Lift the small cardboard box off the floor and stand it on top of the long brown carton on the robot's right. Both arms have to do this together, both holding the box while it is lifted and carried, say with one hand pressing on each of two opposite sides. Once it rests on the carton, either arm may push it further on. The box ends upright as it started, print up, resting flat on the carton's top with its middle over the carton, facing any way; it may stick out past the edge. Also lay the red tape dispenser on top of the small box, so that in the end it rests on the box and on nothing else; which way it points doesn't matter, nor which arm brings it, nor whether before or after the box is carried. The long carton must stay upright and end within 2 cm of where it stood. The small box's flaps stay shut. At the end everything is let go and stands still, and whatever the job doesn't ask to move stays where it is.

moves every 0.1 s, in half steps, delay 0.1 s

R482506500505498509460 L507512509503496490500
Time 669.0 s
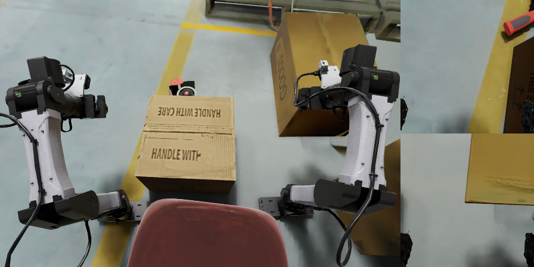C563 R591648357500590543600499503094 L411647349496588547600502507094

R464510501508496517460 L515526518505492479500
R440516504516494528460 L524540531509488464500
R420508509524492539460 L532542540516484455500
R407506515529490546460 L535536548521482449500
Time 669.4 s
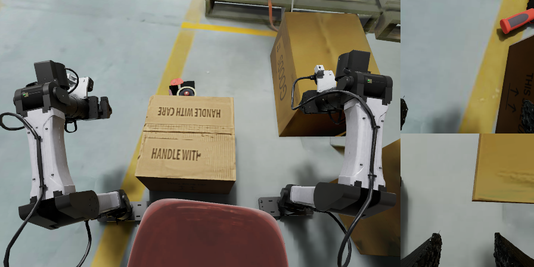C563 R588653356494590543600505503036 L413654351502590544599493511094

R404504521529490550475 L539530551525482446500
R405506527529490552492 L540524553527484444500
R405506531528488555500 L540522553527484444500
R407504531528486555500 L542520553527486444500
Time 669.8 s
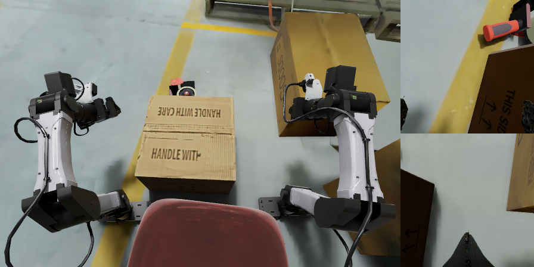C563 R576659357475584549597525508000 L418665356518585549592468521094

R409502531528486557500 L541518551526488442500
R411504527526484557500 L541516547526490442500
R413502524526482557500 L539514545524492440500
R414502522526478555500 L540512541524494440500
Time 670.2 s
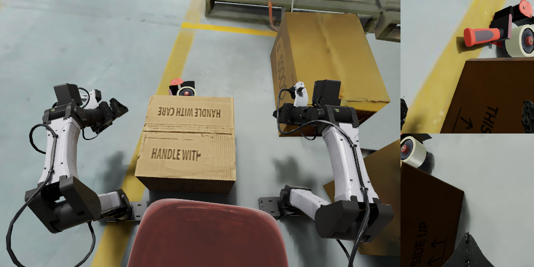C563 R565668359454572552588546513000 L423675361535576555578444527094

R414500518526476555500 L541514537522496440500
R417502510524474555500 L541520531520498439500
R419500501524472555500 L540522527517502437500
R424502492524470553500 L541522519516504437500
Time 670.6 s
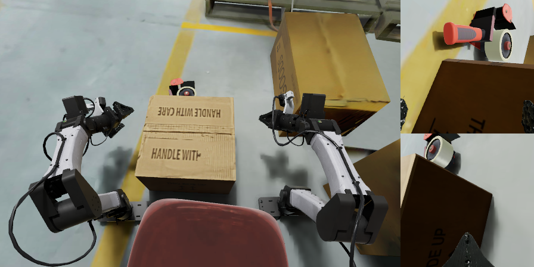C563 R555677360435558550573565520000 L429683364551561560558424529094

R425502484524468553500 L542518512516508439500
R427506472521464552500 L545516502516512439500
R433504465518462546500 L542510496514514443500
R448488473519468536500 L532498496514512456500
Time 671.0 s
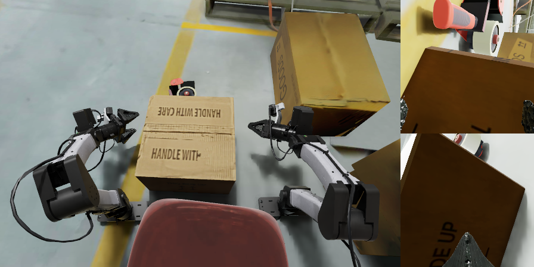C563 R546686357419539544554579528000 L435692364567544560533410529094

R456478472520470529500 L527488492515514464500
R462478471520474526500 L525486488516514470500
R465488465513474522500 L524494483512514472500
R469492464511476521500 L522498481509514475500
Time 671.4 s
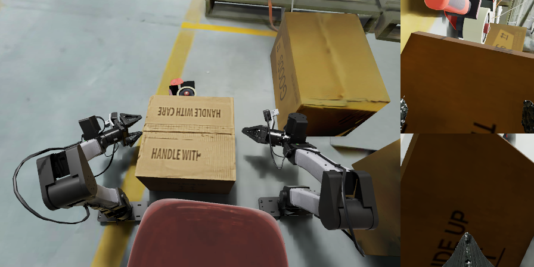C563 R540688353411527537541584536000 L439695363575531559518405527094

R478484475510480515500 L514490488509512481500
R481482476510482513500 L512490488510510484500
R481484476510482511500 L514490486508510487500
R480492472506482511500 L514496482506510487500
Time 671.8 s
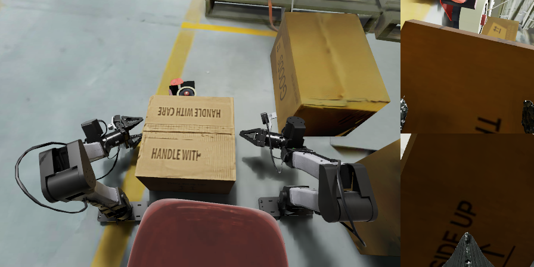C563 R538688351408521533534585541000 L441696361579524557511404525094

R481498468503482510500 L514498482504510485500
R482496470505484509500 L515500480504512485500
R482494472505484509500 L515498480504512487500
R485492476505486507500 L512494484505510489500
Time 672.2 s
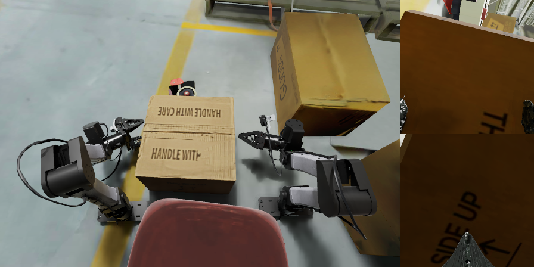C563 R537690348406518530530586542000 L443697360581520555507404525094

R487490482505488505500 L511492488505508491500
R490488483505488505500 L509492489505508493500
R490490483503490506500 L509492489503508495500
R492492483503490504500 L509494489503508495500
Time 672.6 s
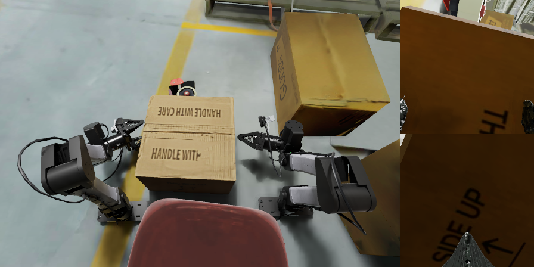C563 R536689347406516529528585544000 L443697359582518555505403525094

R492494483501490504500 L507494489503508495500
R492496487500492502500 L507496491503506495500
R495496491500494502500 L505498493
R497498496 L501500496
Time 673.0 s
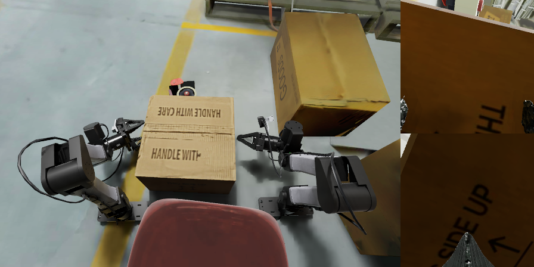C563 R535689346405515526526586545000 L444696358583516553504403523094

hold
hold
hold
hold
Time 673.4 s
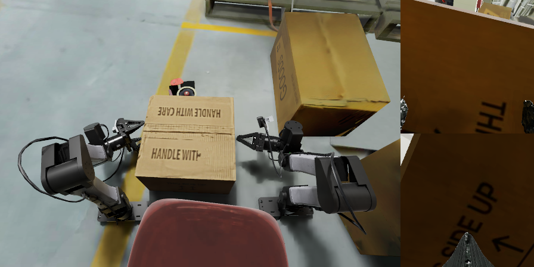C563 R535688345404514524524586546000 L444696358584515552504403523094

R492502501 L506502501
R482502502 L516502502
R476502503 L523500503
R479502509500506498500 L523500507
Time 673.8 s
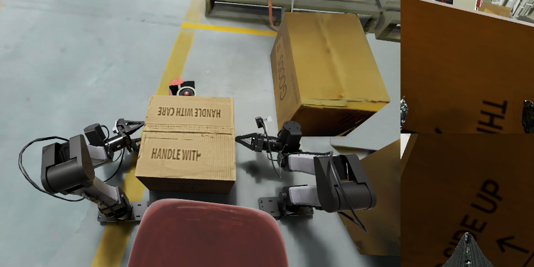C563 R533688344403514522523586546000 L445696357584515552503403522094

R486500514502508498500 L519498507
R490500516502510498500 L515500508498496502500
R492498515504508499500 L516498500498502500500
R490494514506506499500 L521494493500508498500
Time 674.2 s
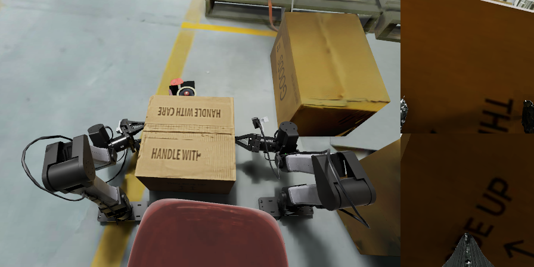C563 R530688344403514521522586545000 L448696356585514551503403522094

R488488514510504501500 L530488484504516497500
R486480512512502500500 L539482472505522495500
R491466523524502501500 L550472467513530492500
R497452537534504499500 L561460459519538491500
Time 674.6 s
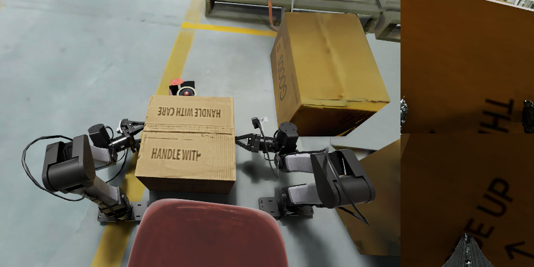C563 R530688344403513521522586545000 L449696356585514551503403522094

R502454542536504497500 L564462463519538491500
R506456546536504497500 L566462467519538493500
R513458553538504495500 L572462468519538493500
R518460556538502495500 L576462469520538495500
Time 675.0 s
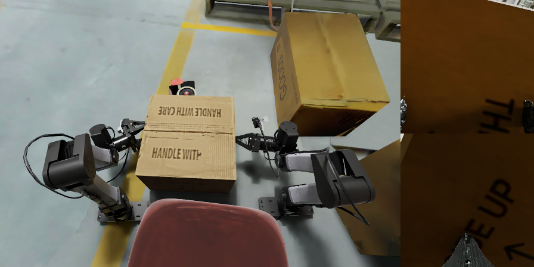C563 R531688345403514521523585548000 L450696357585514552503403522094

R523460561540502494500 L580462469519540493500
R523458563542502494500 L580462469519540493500
R525458563542504494500 L582460468521540493500
R525456563544504496500 L584460468521540493500
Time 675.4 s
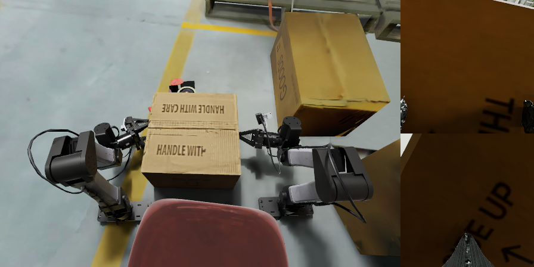C563 R535688349404514523525581553000 L453696360584514552503402521094

R522454559544502496500 L585458470521540493500
R522452559546500496500 L585458470521540493500
R523452561548502495500 L587458470522540495500
R520450560548500495500 L587456472522540495500
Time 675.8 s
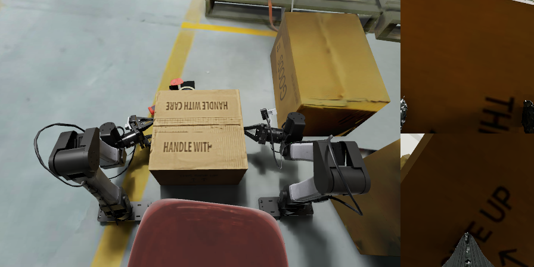C563 R539688354404513526527577558000 L457696361584513552502402521094

R520452556546500498500 L587456474522538495500
R520452554546500498500 L587456476521538493500
R515454550544500498500 L585456474523538493500
R513456547540500496500 L585456472521540493500
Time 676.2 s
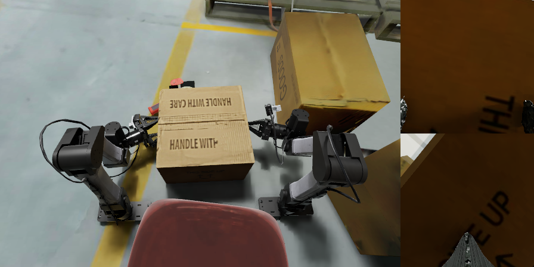C563 R543688361405511530529572564000 L461696363584512552501402521094

R507458539534500497500 L580456469522540495500
R503460536530498498500 L576456467522540495500
R495462525528496496500 L570456464522538497500
R491462519526496496500 L564456465522538497500
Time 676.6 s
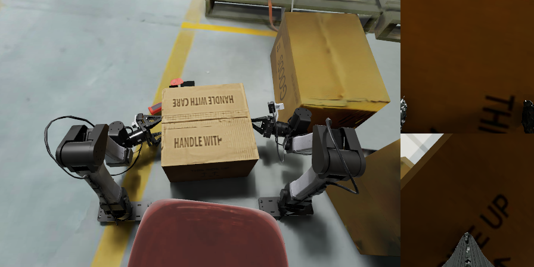C563 R546687364406510532530568567000 L464696364585511552500402520094

R493466519522498497500 L560462465520536497500
R495470521520500497500 L558466468516534496500
R502480526514504496500 L545480478508526497500
R508490529509510495500 L534492485499518496500
R512496514507526493500 L512500500495520497500
R518500498505542491500 L492506515494522497500
R526500496503538492500 L482504513494522499500
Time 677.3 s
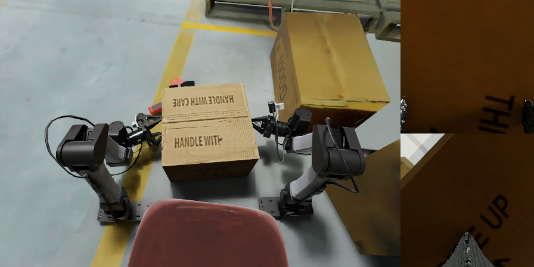C563 R546688364407510536533567566000 L464696364586511550500402521094

R529496502501526496500 L473504510494512501500
R531490522504516497500 L474504504494506501500
R533494520502512498500 L476502501
R529494518506510497500 L487494494
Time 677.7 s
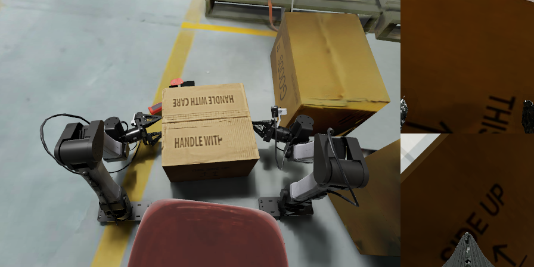C563 R548688362411512545541566563000 L460697364590511543501403524094

R518494514508506499500 L494488485504504501500
R512494511512504498500 L501484465508506501500
R510494511516502498500 L505484447510508501500
R509494509516502500500 L506486439510510501500
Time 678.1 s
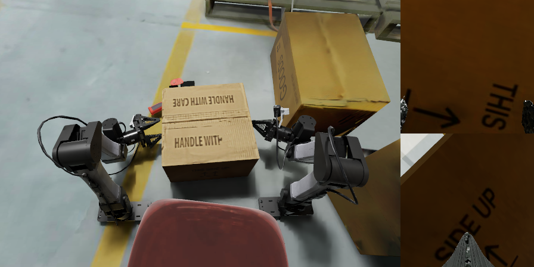C563 R550688363412511546542564564000 L459698360591511540501403525094

R509494507516502500500 L505482447512508502500
R509494505514502500500 L504480457514506502500
R511492505514502500500 L503486465510506503500
R511492505512504500500 L502492471508504501500
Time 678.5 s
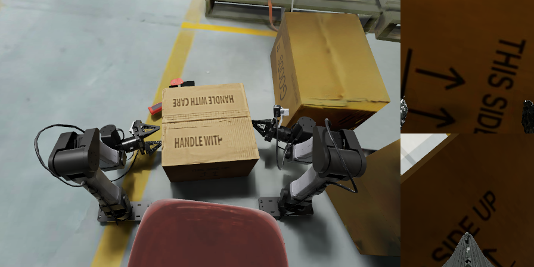C563 R550688364411508546541560569000 L460696351593509536501402521094

R511496505508504501500 L501490478506504501500
R511496505506504501500 L501492480
R511496505506504499500 L500490486506502501500
R511498507504504499500 L500492484
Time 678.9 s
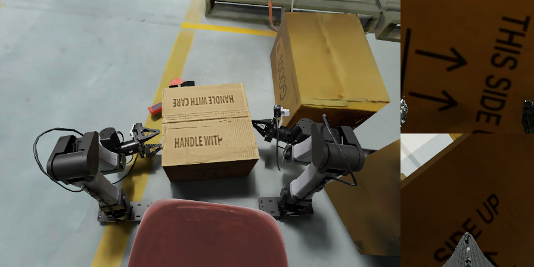C563 R550687363411506545540557572000 L461696347594508534502402518094

R509500505 L500496484502500502500
R505500503504502499500 L500494484504500501500
L499494490
L499496496
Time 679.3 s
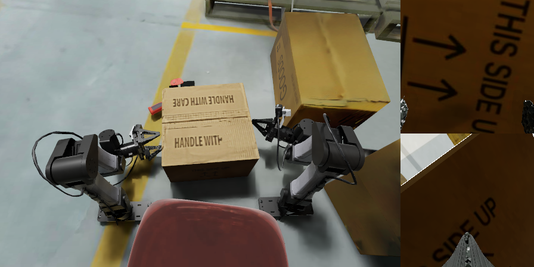C563 R551687364412505547541555573000 L461695344594508533502401517094

L500496500
L498496500
L498496500
L498496500
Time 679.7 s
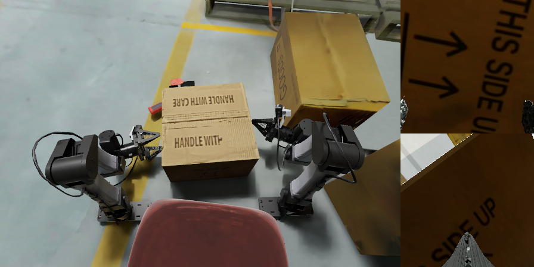C563 R551687364412505547541555573000 L461695344594507533502401517094

hold
hold
hold
hold
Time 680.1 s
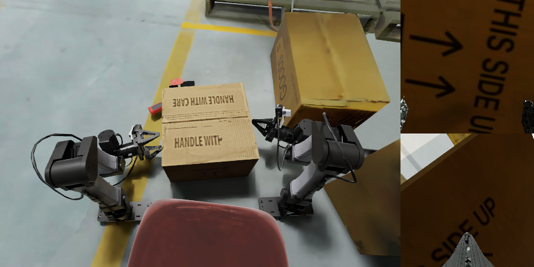C563 R551687364412505547541555573000 L461695344594507533502401516094

hold
hold
hold
R494502501500496502500 L505500505
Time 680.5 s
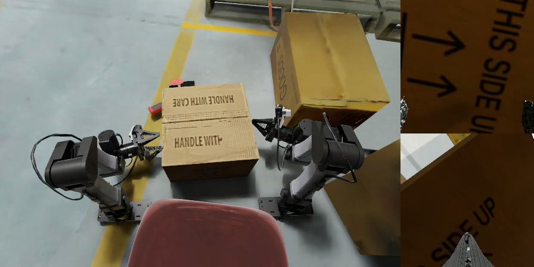C563 R551687364412505547541555573000 L461695344594508533502401517094

R490500501500492502500 L509500509
R484498502500486502500 L514500512500502500500
R480490503506482499500 L514500516
R477486505508486499500 L518502516
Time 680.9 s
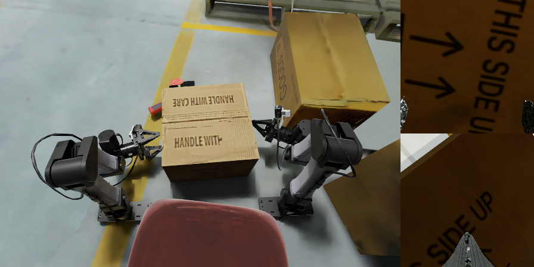C563 R551689364411505545540557572000 L461695344594508533502401517094

R472488502506488499500 L519498518
R469492498504490499500 L521496517
R470492500504494499500 L523496517
R478492503 L516498516
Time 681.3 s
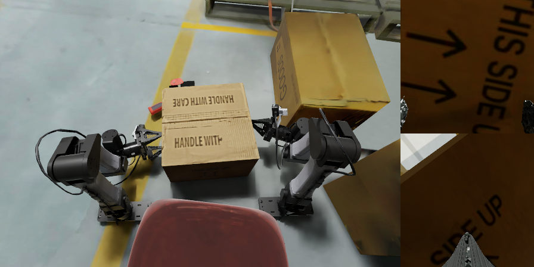C563 R548688364409504541536556574000 L464695344595508532502402518094

R482492502504496499500 L514498510502500500500
R486492498504494499500 L517498504502502500500
R483492494504492499500 L518498500502506500500
R483492492504490499500 L522498495502508500500
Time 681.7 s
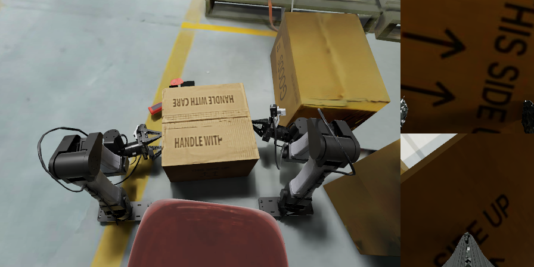C563 R547688363408504540535556575000 L465695344595508531502402518094

R483492492504490499500 L522498495502508500500
R483492492504490499500 L522498495502508500500
R483492490504490499500 L521498493500510500500
R483492490504490499500 L521498493500510500500
R483492490504490499500 L521498493500510500500
R483492490504490499500 L521498493500510500500
R483492490504490499500 L521498493500510500500
R483492492504490499500 L521498493500510500500
R485492492504490499500 L521498493500510500500
R487492492504490499500 L521498493502510500500
